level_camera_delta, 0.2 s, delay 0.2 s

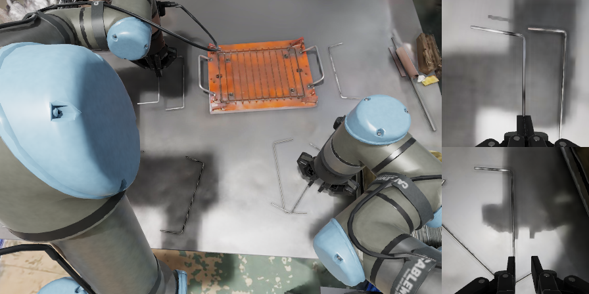R 206 681 206, 0 100 0, 82 0 -58, 21. L -199 677 540, -3 100 4, 100 3 7, 3. Camera 750, -3 91 41, 100 3 0

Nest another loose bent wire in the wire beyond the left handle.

R493549511500500500501 L509550515501500501497
